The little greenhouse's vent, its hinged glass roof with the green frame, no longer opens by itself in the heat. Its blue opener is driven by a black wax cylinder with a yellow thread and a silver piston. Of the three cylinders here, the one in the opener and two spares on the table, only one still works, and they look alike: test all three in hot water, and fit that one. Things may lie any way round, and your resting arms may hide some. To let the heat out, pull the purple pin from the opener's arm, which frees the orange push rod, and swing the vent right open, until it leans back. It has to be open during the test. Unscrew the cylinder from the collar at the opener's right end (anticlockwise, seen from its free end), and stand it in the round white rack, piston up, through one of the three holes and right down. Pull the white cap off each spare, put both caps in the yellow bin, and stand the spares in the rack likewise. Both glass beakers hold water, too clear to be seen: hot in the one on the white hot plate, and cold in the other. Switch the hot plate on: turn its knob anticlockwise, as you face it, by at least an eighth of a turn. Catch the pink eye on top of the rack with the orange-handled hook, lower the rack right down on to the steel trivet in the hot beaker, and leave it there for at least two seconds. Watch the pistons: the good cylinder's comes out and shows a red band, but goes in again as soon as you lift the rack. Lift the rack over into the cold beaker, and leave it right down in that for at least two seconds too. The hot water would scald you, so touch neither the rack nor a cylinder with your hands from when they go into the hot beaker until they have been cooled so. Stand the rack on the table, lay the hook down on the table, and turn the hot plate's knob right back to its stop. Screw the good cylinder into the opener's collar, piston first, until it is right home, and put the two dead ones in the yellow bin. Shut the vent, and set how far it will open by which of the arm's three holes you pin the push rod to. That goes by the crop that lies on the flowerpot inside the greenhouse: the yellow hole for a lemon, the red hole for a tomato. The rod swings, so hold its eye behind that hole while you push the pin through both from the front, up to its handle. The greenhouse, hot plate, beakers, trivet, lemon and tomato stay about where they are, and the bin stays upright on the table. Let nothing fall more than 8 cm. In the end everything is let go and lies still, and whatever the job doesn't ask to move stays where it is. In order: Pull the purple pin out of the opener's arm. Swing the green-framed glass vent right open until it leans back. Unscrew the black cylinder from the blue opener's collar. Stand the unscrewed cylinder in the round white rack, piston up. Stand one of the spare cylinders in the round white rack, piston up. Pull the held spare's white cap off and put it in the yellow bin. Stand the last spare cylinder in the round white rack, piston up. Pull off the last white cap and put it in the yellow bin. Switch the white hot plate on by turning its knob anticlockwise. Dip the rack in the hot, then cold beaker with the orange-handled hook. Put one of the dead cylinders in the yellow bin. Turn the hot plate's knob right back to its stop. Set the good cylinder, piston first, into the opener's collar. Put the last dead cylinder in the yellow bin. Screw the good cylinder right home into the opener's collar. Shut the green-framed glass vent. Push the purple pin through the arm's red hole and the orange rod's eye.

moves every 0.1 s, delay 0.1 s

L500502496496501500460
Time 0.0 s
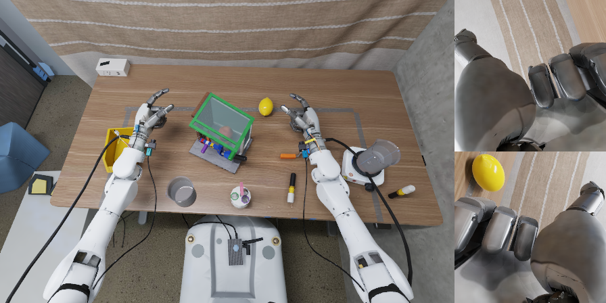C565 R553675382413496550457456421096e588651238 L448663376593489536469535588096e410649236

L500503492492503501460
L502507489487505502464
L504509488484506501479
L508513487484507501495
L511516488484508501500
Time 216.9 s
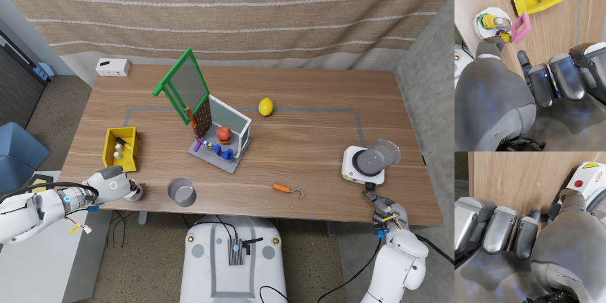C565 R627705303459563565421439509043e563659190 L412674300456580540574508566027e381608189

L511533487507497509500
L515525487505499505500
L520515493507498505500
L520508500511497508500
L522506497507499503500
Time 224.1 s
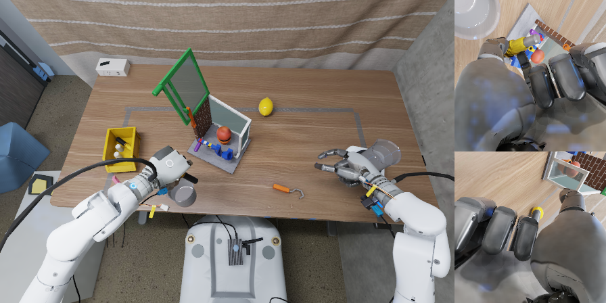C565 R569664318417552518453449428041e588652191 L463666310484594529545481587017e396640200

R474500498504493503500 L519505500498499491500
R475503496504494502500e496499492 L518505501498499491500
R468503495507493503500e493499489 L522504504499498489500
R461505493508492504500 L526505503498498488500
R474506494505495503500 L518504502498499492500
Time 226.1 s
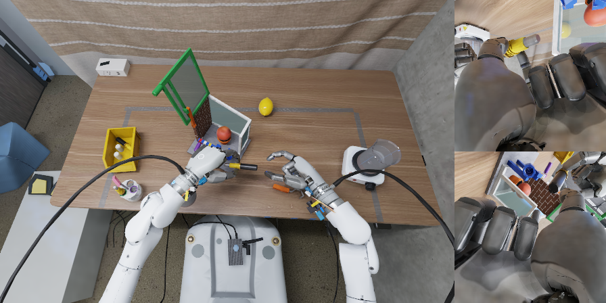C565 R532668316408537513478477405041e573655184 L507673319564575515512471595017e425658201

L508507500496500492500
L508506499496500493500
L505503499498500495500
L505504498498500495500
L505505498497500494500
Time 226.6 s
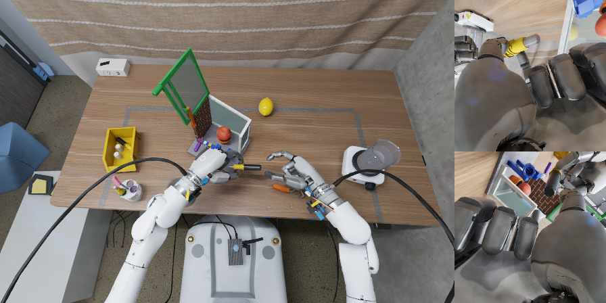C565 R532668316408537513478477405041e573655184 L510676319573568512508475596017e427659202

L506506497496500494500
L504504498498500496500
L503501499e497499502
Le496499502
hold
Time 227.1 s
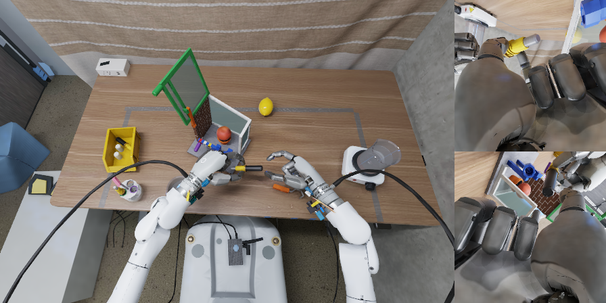C565 R532668316408537513478477405041e573655184 L511677319577563510506478597017e428659202

hold
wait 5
R493503501
R488506501
R486507501
R491504501
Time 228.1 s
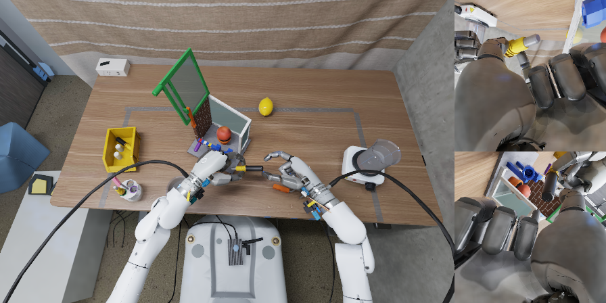C565 R529670316408537513477477405041e572655184 L511677318577563509506478597017e428659202

R493503501
R493503501
R493503501
R493503501
R493503501
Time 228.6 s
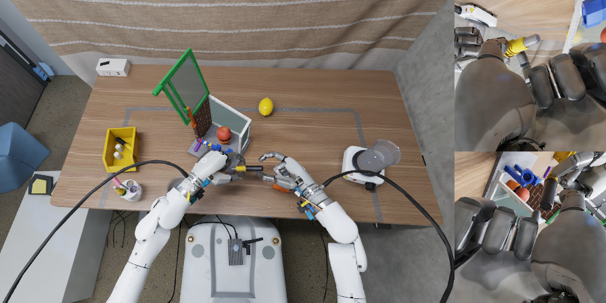C565 R525672317408537513478477405041e571655184 L511677318577563509506478597017e428659202

R493503501
R495502501
R498501500500500499469
R500500500500500499469
R500499500500500500493
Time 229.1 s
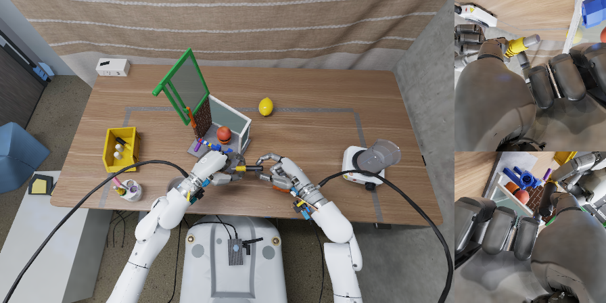C565 R523673317408537513478477405018e570656185 L511677318577563509506478597017e428659202

hold
hold
hold
R500500500500500500506
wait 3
L500501500500500500522
L500501500500500500522
L499501500500500500511
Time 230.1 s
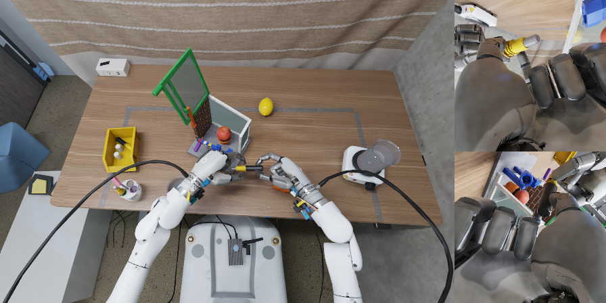C565 R523673317408537513478477405017e570656185 L511677318577563509506478597027e428659202

hold
hold
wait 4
R501503504504501498500
R503506509508502496500
R507511515511502494500 L493493499
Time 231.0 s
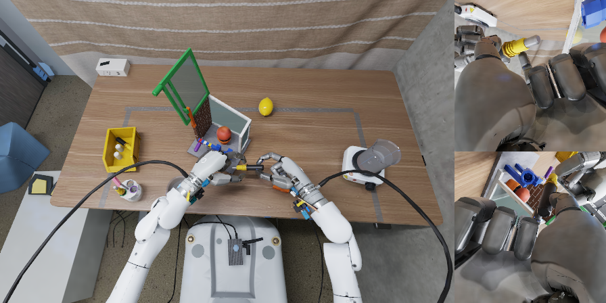C565 R524673318409539515476481405017e570656186 L511677318577563509506478597033e427659202

R512513520514502493500 L485487498
R513513521515502493500 L480484498
R513513520515501493500 L480485498
R505511514516501493500 L475487494498497500495
R499510509516500493500 L471489490496494499495
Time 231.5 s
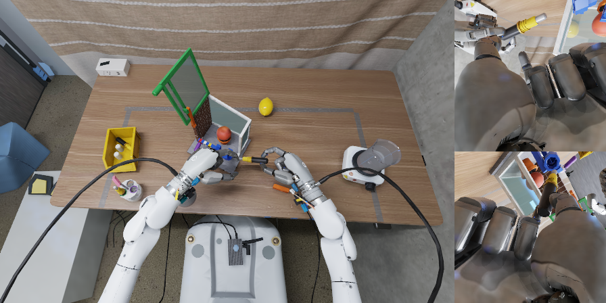C565 R529679327415544529472510404017e572658194 L504671318577563509506478597033e424657199

R490508502513499495500 L467493487495492499500
R485507499511499495500 L465495487495492499500
R483505497510499496500 L464495487495492500500
R489502498506499499500 L478498492497495500500
R491502501505499499500 L478499491498495500500
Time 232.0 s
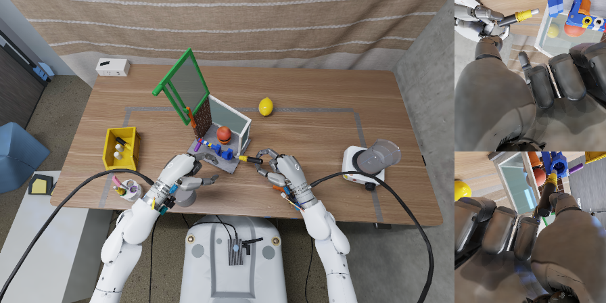C565 R524683327419545538475532409017e571660200 L488667313577562514494485599031e421652186

R489504503506499498500 L471498489497493499500
R485504504506498498500 L464498487496492499500
R490502503504499499500 L476500491497495500500e495489483
R496499502 L476502491497495501500
L471502489497494500500
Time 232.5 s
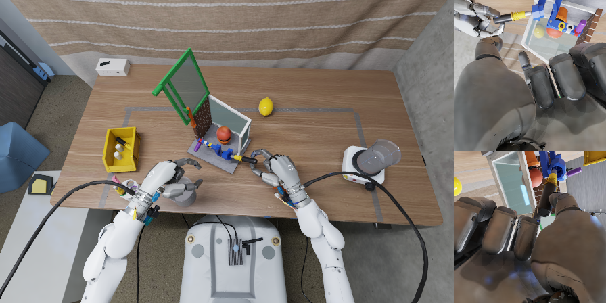C565 R520684328420544541477541412017e570660204 L475666308576562519484490598031e420647176

L464503487497492500500
L477502491498495500500
L477503491498495500500
L471502489498494500500
L464505486497492500500
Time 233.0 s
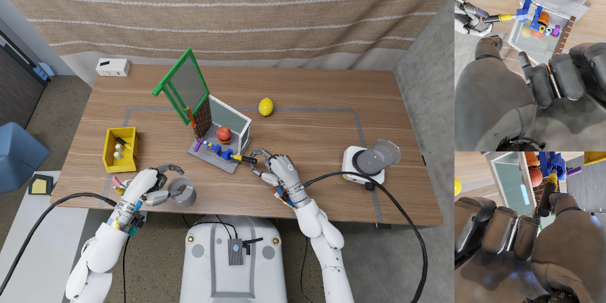C565 R520684328420544541477541412017e570660204 L462666304575562524474494596031e420642168

L477503490498495500500
L478504490498495500500
L472504489499494500500
L465507486498493500500
L476506491498496500500
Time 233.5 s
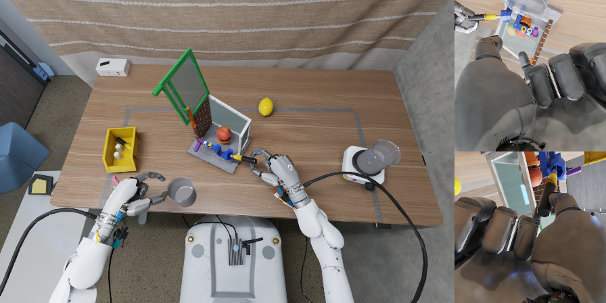C565 R519684328420544541477541412017e570660204 L448667299572562530464496593031e421637161

L476506491498495501500
L471506489498494501500
L464509486498492500500
L477507491498495500500
L477507492498495501500
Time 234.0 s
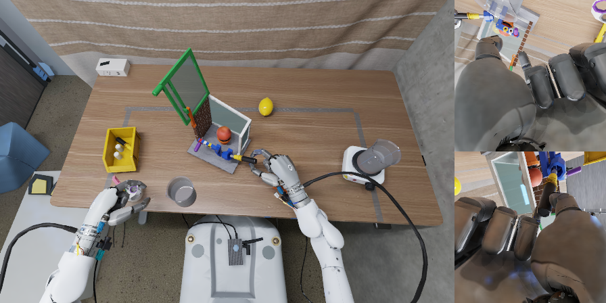C565 R519684328420544541477541412017e570660204 L434670294569563535455499590031e422632157

L471507491499494501500
L463510489498492500500
L476508492498495500500
L477508495499494501500
L471509496499492501500
